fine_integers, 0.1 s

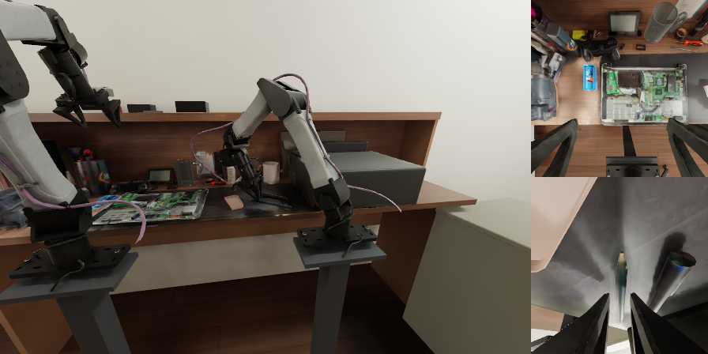R 277 -130 30, -4 -36 -93, 86 -49 15, 20. L 269 352 310, 48 0 -88, 0 -100 0, 90. Camera -395 -64 338, 94 -13 -32, -14 -99 0
27685,-13027,2999,24620,13882,-3042,2021,26889,35204,30996,30408,27,7751,8960

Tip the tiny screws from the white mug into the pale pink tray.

30587,-12835,6278,25826,12523,-267,2002,26882,35197,30997,30406,25,7749,8960
